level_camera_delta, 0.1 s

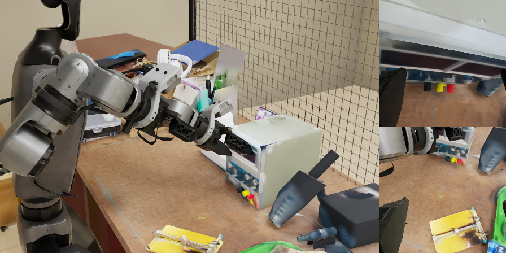R -26 312 748, 53 61 59, 72 3 -69, 80. L 108 434 913, 79 58 17, 46 -40 -79, 80. Camera 555, 0 38 93, 100 0 0

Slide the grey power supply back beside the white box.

L503497504503501499501
